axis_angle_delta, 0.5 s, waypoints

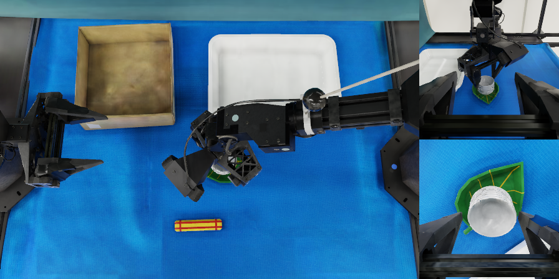R 13 -25 54, 0 -1 -100, 74 68 -1, 68. L 1 190 218, 1 -100 1, -100 -1 0, 69. Camera -167 5 798, 28 0 -96, 2 -100 0

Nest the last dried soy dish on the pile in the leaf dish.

right position: 0.0 -2.8 8.5; rotation: 0.89 0.06 -0.45 26.9; gripper: 6.8
left position: 0.0 0.0 0.0; rotation: -0.06 -0.99 -0.12 0.1; gripper: 7.0
